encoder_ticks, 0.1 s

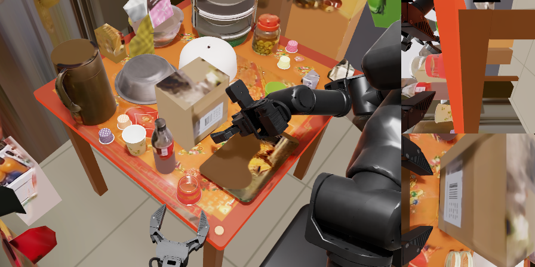R joints -25 -18 49 -113 -82 34 -86, 452 -15 49, 64 -3 -76, -4 -100 0, 100. L joints 24 38 9 -90 -145 21 62, 365 265 31, 49 -87 -6, 87 49 0, 100. Camera 37 586 921, 40 -48 -78, -76 -65 0
1762,1840,2610,762,1116,2439,1070,100,2326,2485,2147,1021,394,2287,2755,100

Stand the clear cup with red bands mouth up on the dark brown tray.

1768,1835,2615,770,1129,2430,1087,100,2315,2482,2134,1018,385,2281,2745,100
